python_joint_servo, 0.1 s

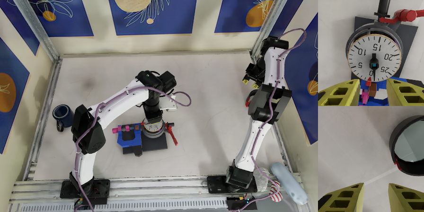R joints -19 130 130 -88 -4 16, 423 -439 142, 4 6 -100, -56 -83 -7, 25. L joints -49 115 110 -83 -1 26, 257 17 159, 2 0 -100, -96 -27 -2, 28. Camera -175 -7 977, 51 0 -86, -3 -100 -1
right.servo_j([-0.327, 2.275, 2.270, -1.531, -0.070, 0.274])
right.gripper.move(0.025)
left.servo_j([-0.853, 2.005, 1.916, -1.456, -0.017, 0.450])
left.gripper.move(0.028)

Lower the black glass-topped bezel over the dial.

right.servo_j([-0.330, 2.319, 2.256, -1.495, -0.007, 0.316])
left.gripper.move(0.029)
